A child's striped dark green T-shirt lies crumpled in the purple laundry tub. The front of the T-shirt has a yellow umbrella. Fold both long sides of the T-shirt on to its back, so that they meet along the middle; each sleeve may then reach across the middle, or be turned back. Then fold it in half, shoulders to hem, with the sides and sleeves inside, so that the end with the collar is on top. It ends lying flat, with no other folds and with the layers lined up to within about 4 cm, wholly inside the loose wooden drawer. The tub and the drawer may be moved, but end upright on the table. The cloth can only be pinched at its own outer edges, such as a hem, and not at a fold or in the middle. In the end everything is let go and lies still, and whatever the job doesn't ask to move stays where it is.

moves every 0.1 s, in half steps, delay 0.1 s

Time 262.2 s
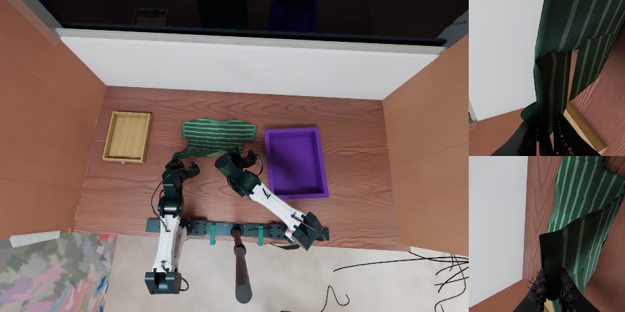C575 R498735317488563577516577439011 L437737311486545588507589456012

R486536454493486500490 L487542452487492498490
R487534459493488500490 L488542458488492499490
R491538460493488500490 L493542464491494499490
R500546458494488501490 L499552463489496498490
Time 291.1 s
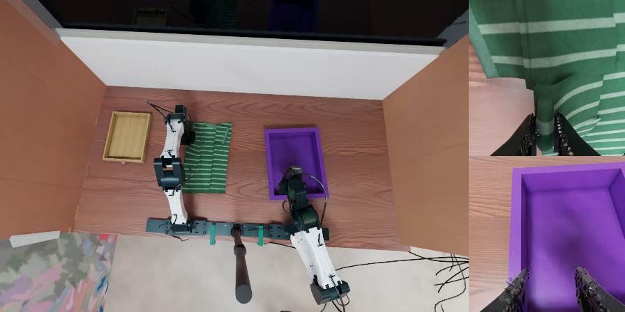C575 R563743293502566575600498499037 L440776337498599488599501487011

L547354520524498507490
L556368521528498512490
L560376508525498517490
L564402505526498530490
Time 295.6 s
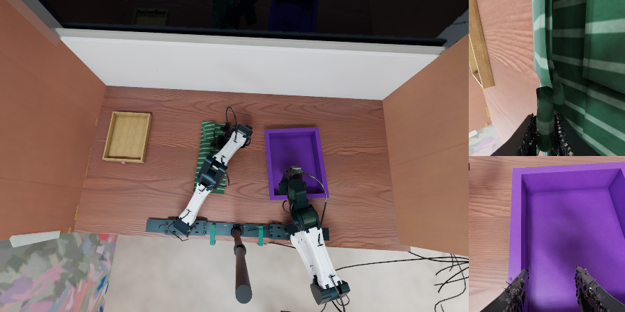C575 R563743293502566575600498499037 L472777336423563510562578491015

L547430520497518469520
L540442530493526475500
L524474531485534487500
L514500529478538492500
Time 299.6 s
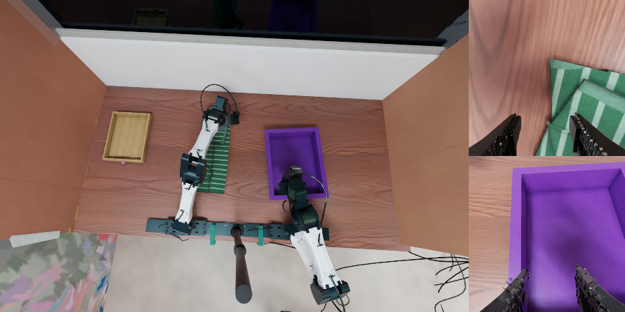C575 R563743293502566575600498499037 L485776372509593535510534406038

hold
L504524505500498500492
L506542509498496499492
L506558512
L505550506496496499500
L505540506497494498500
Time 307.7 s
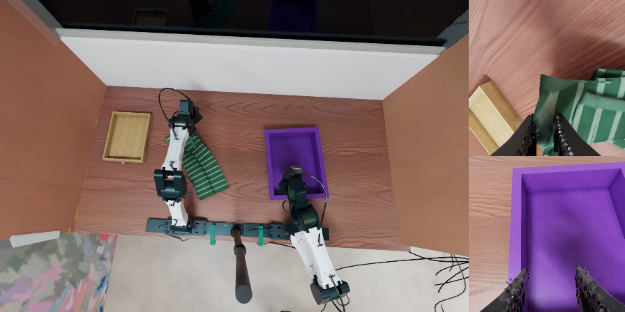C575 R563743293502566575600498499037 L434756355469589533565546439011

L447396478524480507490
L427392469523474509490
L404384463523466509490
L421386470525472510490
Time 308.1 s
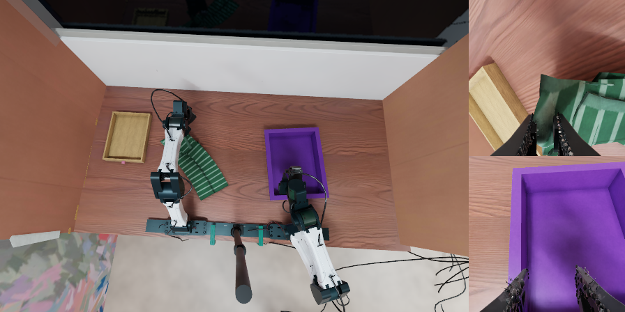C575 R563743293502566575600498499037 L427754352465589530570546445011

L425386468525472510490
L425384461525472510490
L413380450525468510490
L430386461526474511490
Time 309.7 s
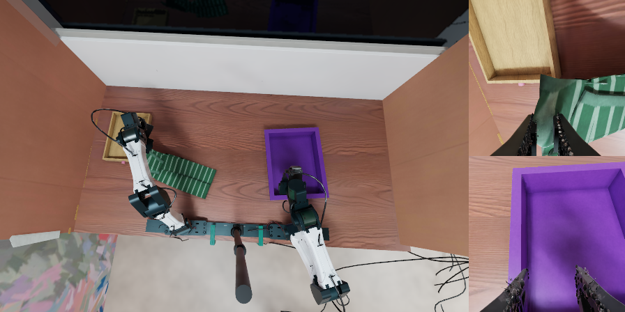C575 R563743293502566575600498499038 L391743322463593509590538478011

L463416441514494505490
L459416436512494504490
L446412427512490504490
L456408448517494507490
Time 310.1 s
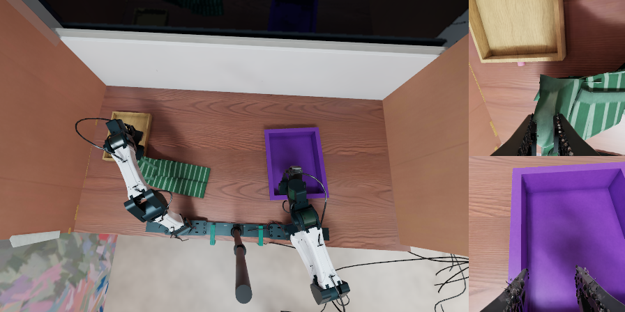C575 R563743293502566575600498499038 L384742311468595503593532483011

L457402456521512512490
L459404454521526512490
L453400445521542515490
L456400448522552518490
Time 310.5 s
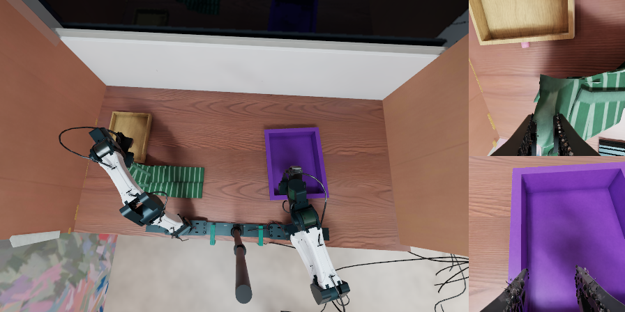C575 R563743293502566575600498499038 L376740303473596504595528483011

L464406453520562516490
L469416454516566516490
L469418457516566516490
L468414461518568520490
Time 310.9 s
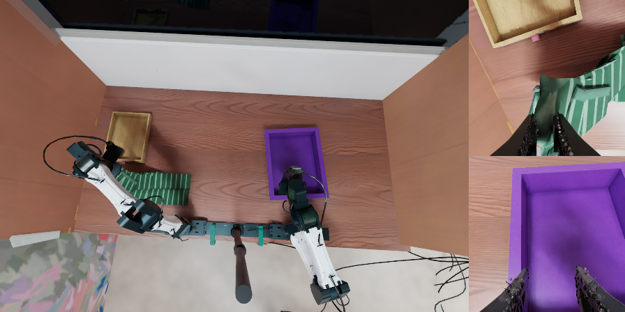C575 R563743293502566575600498499038 L367736295477596514589527463011

L470410470520568521490
L470412477520570521490
L472420488518570520490
L473430493515568520490
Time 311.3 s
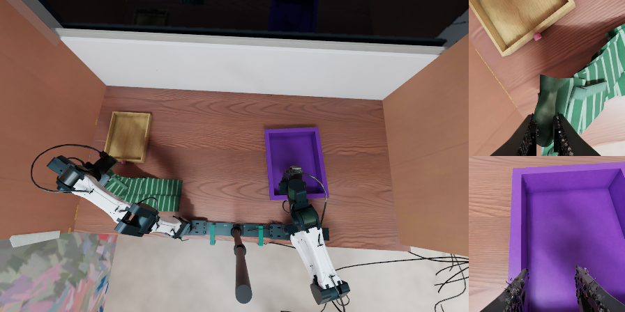C575 R563743293502566575600498499038 L361732289483595526576530441011

L476432503517554521490
L477428509519540522490
L481426524526528525490
L485426536532520524490
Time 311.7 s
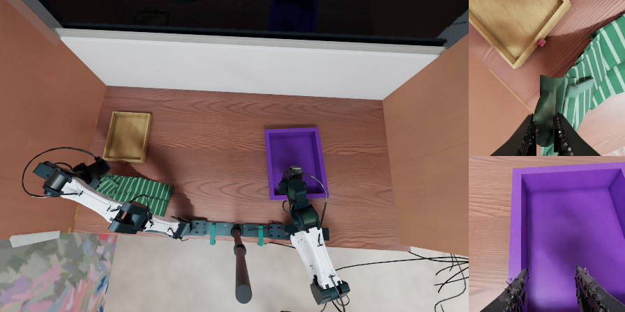C575 R563743293502566575600498499038 L356730290489594533560533427011

L493428556539520522490
L500430570542524519490
L510434584544528518490
L521440592545530516490
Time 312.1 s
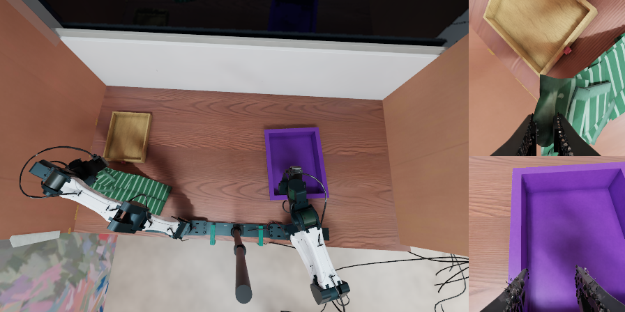C575 R563743293502566575600498499038 L352727299486586548552548429011

L526446569535526512490
L530448566532526510490
L523442572537526513490
L525444566533524513490
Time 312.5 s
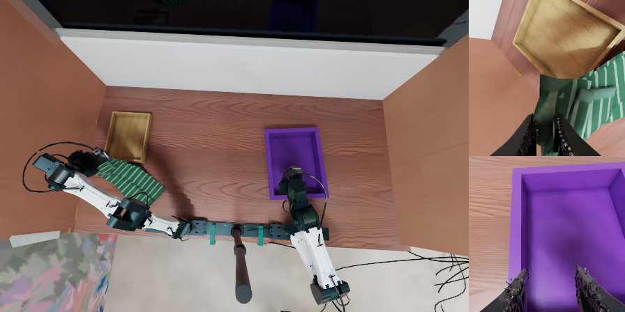C575 R563743293502566575600498499038 L352726312489577563542561433011

L531448568528526509490
L528444575526526511490
L525438587529528515490
L521426568525522517490
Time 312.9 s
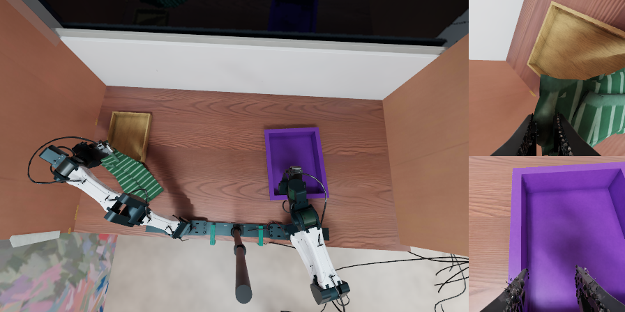C575 R563743293502566575600498499038 L355728324498571571535567434011

L521418565526522518490
L519414571530522520490
L523418584530524520490
L525424563525520517490
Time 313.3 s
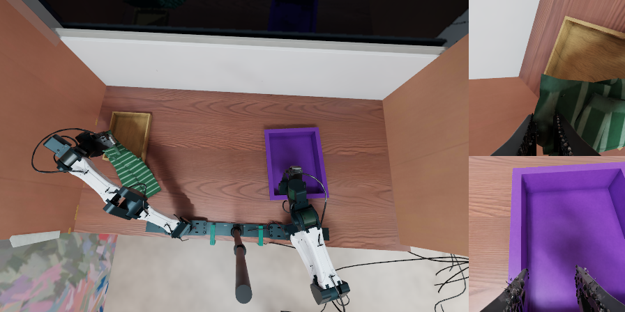C575 R563743293502566575600498499038 L356728336504565576528572436011

L525424563529514515490
L523420569535510517490
L528422580538508512490
L535442555528508502490
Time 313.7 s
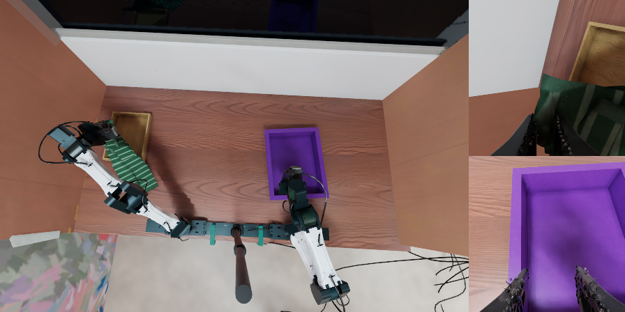C575 R563743293502566575600498499038 L357725349504556583518581444011

L534454553527504497490
L527456560531500497490
L530454566531498497490
L534454550523500494490
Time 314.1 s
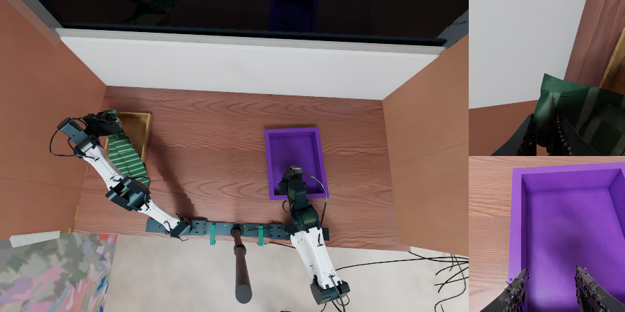C575 R563743293502566575600498499038 L359726361505544590516588456011

L528454541522500493490
L517452536523498499490
L513452531523496499490
L515454527518498498490
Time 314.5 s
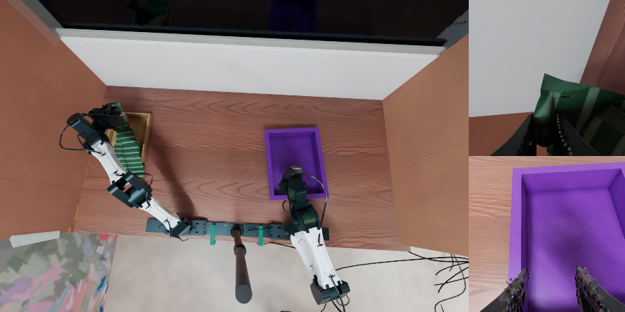C575 R563743293502566575600498499038 L361727370506534594518592465011

L514452522514496500490
L510448517513496502490
L508442513514496505490
L505442513515496506490
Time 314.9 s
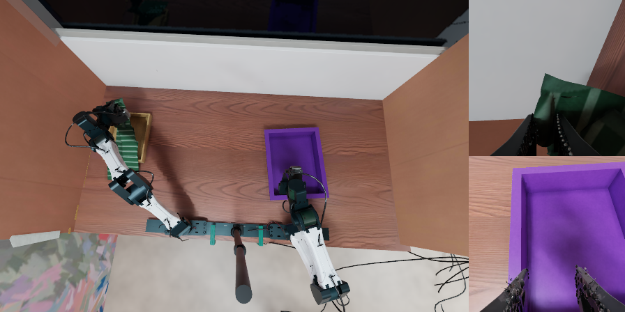C575 R563743293502566575600498499038 L363728374506530595521593469011

L504444512515496506490
L505448513514496505490
L505448506511496505490
L504444501510496507490
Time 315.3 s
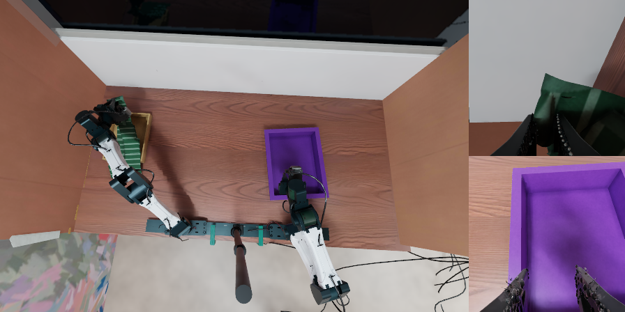C575 R563743293502566575600498499038 L363729377506527596522594473011

L502440497510496507490
L502436497510496510490
L502438497510496510490
L502438497510496510490
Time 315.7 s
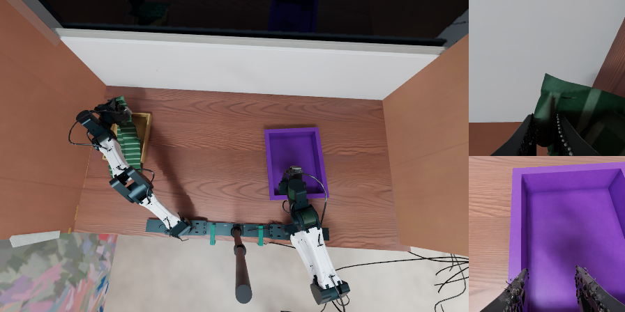C575 R563743293502566575600498499038 L363729377506526596523594473011

L505440496509498508490
L506444495507498507490
L506444495508500506490
L506444495508500506490
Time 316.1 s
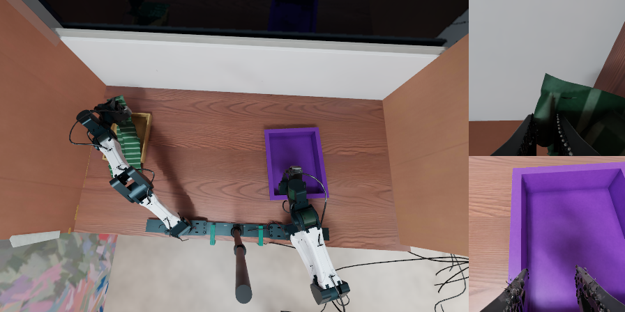C575 R563743293502566575600498499038 L363728378504526597522594474011

L505452493508500506490
L502468497505500503490
L500486500
hold
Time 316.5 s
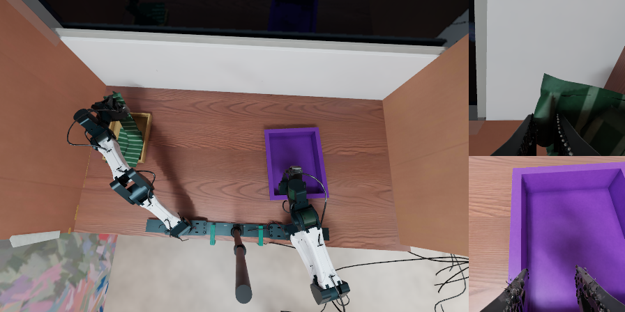C575 R563743293502566575600498499038 L364722377503523597520595477011

L499502502
L499504502
L499504502
L499504502
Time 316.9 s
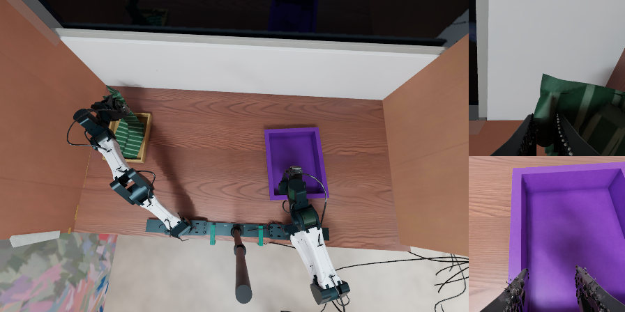C575 R563743293502566575600498499038 L364721377503522597520595477011

L499504502
L499506502
L499508502
L499508502
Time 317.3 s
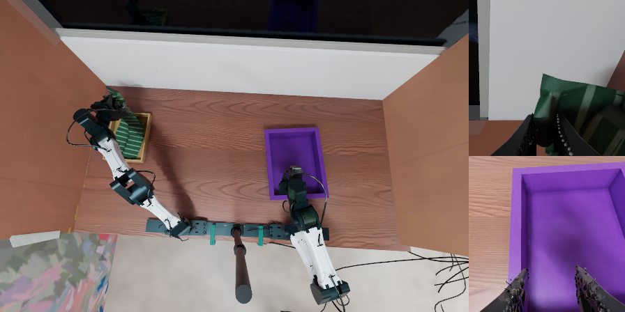C575 R563743293502566575600498499038 L364721377503522597520596478011

L499508502
L499508502
L499534516493504500490
L498560530484508501490
L505588518479508502490
L512616496473506503490
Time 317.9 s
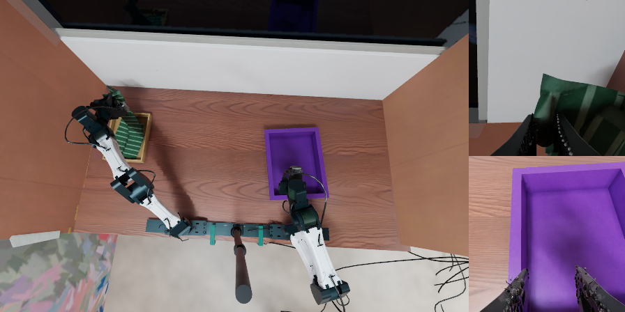C575 R563743293502566575600498499038 L364721379505525597520595474011

L516622477473504503490
L510616454473502503490
L508592435478502504490
L505556426485502507490
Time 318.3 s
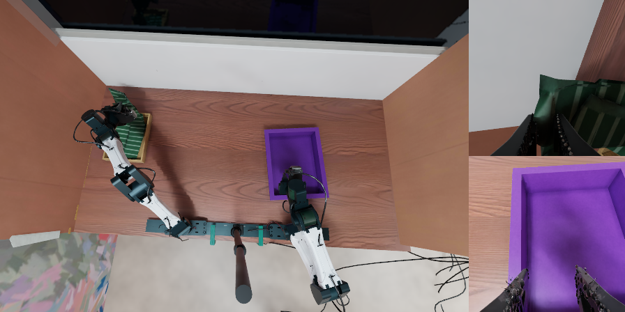C575 R563743293502566575600498499038 L367740376508539592520590460011

L499528417492500509490
L489522410493500510490
L489530407492500509490
L492538409493502507490
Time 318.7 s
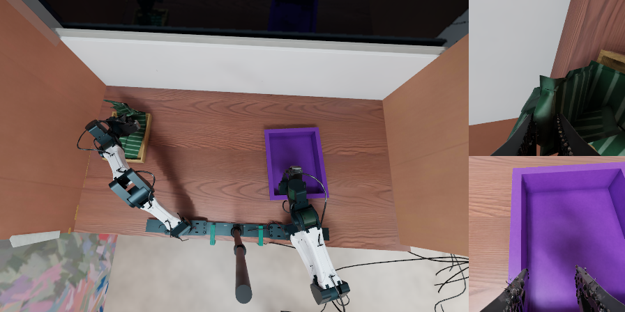C575 R563743293502566575600498499038 L368748365507546589520587454011

L498544411494504505490
L501544413494506505490
L503546415495506504490
L503544415495506504490
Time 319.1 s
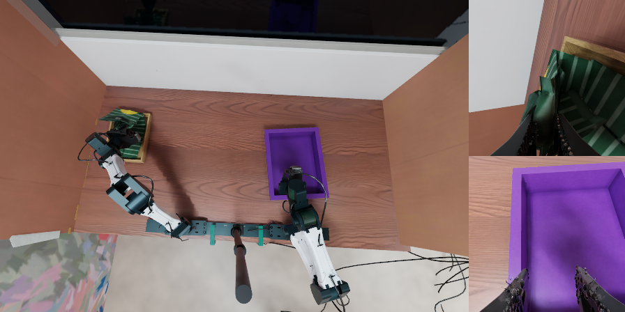C575 R563743293502566575600498499038 L367756352506551586519584449011

L505546416495506504490
L505546416498504503490
L505544419498502503490
L507542422499500502490
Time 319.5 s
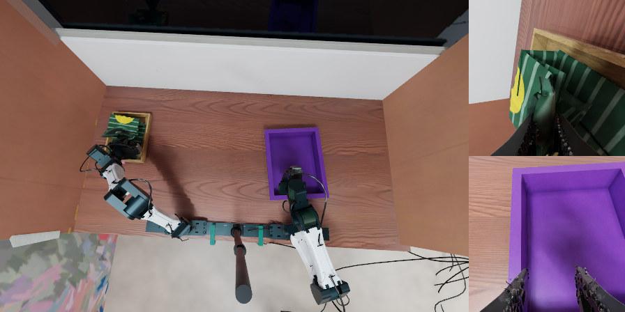C575 R563743293502566575600498499038 L366764340505554584519582446011

L508528442
L511528456499500502490
L510530468497500501490
L510532471496498499490
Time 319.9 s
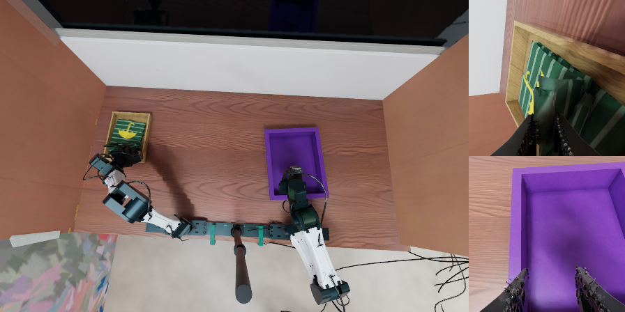C575 R563743293502566575600498499038 L366770333503556583519581445011

L506532470494498498490
L504534469494496498490
L503536471494496498490
L504538469492496497490
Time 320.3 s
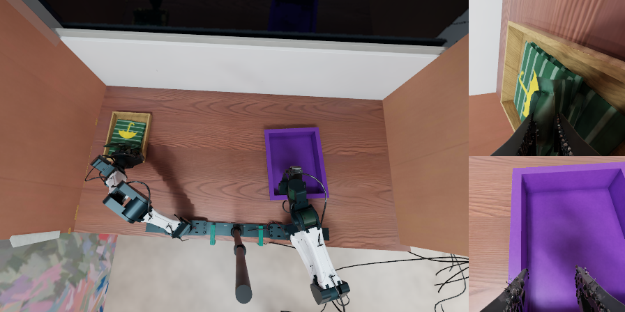C575 R563743293502566575600498499038 L367772332503556582520581444011

L504540469491496499490
L504544469491496499490
L503542471492496497490
L504536473492496497490
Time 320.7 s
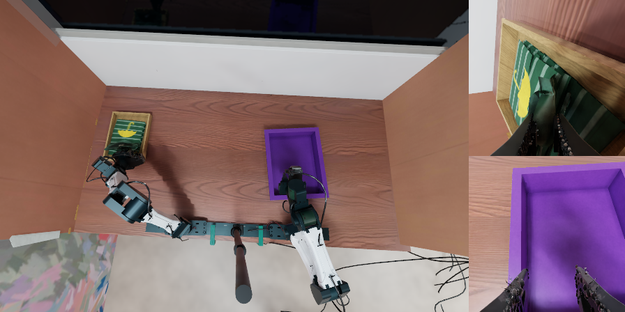C575 R563743293502566575600498499038 L367774330502558582520580443011

L504534476493496495490
L506534477493498495490
L506532477493498495490
L506532477495498497490
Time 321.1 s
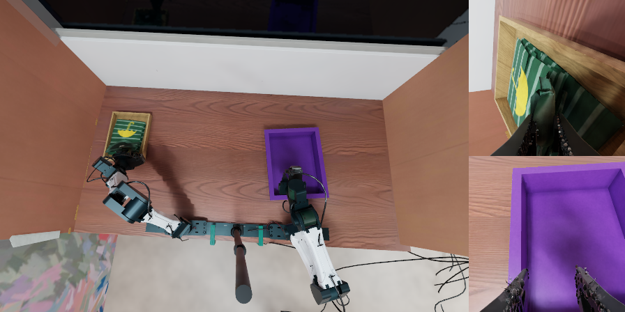C575 R563743293502566575600498499038 L367774330501558581520579443011

L505528482
L504518488
L502512494
L501508498
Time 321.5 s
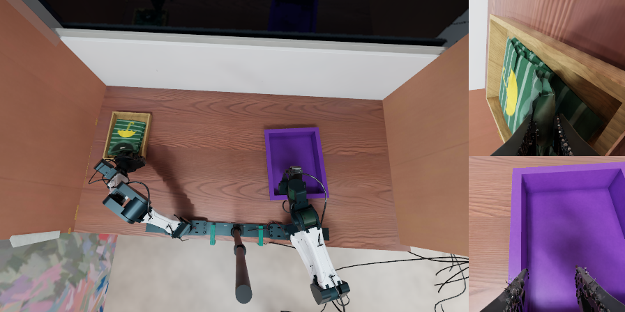C575 R563743293502566575600498499038 L367777327501560580521578441011

L501506498
L501506498
L501504498
hold
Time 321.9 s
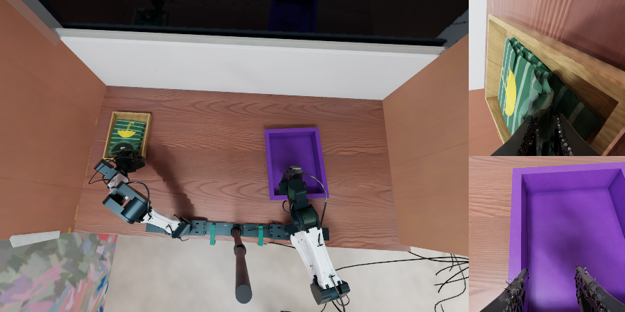C575 R563743293502566575600498499038 L367778327501560580521578441011

hold
hold
L503484485501498498528
L503468471501496498528
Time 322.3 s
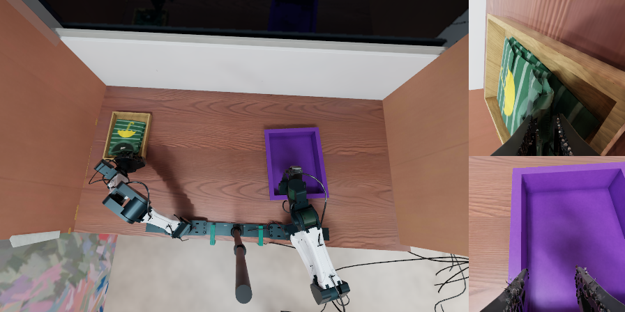C575 R563743293502566575600498499038 L367778327501560580522578441015

L508446460504494498519
L514436449501492498500
L536418445504494501500
L557400445507496505500
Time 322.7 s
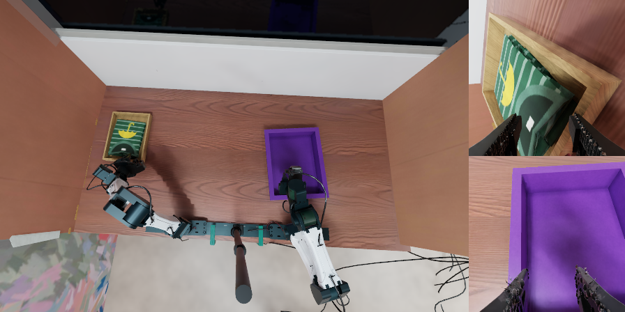C575 R563743293502566575600498499038 L369775319500561579527576441037

L572386445507498507500
L575386447507500507500
L575394445507498507500
L577400444507498507500
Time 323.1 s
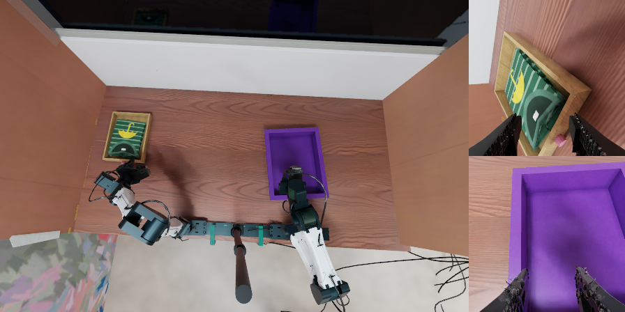C575 R563743293502566575600498499038 L381761309499561579528576442037

L551428465505500506500
L522454486505500506500
L507480497
L507484497
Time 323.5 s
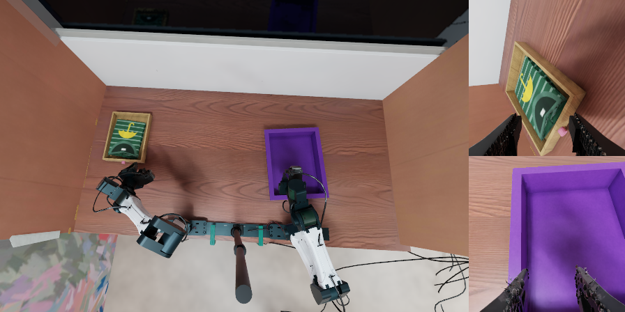C575 R563743293502566575600498499038 L388752304496560580527578443037

L507484497
L506484499
L504482501
L504486501
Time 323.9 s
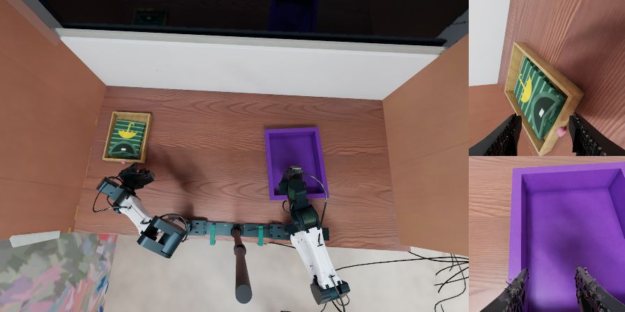C575 R563743293502566575600498499038 L389752303497560580527577443037

L502490501
L502496501
hold
hold
